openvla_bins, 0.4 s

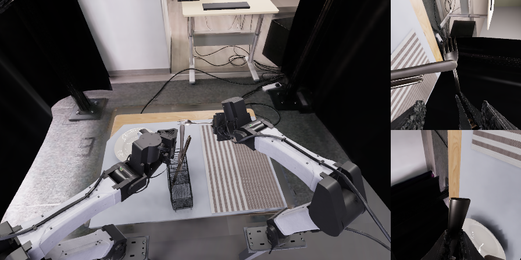R 74 -23 779, -37 -12 92, 6 99 16, 10. L -77 23 695, 35 -46 82, 15 -83 -54, 48. Camera 815, -1 -63 -78

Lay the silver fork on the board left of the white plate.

109 130 79 182 134 136 0 182 102 100 138 118 112 146
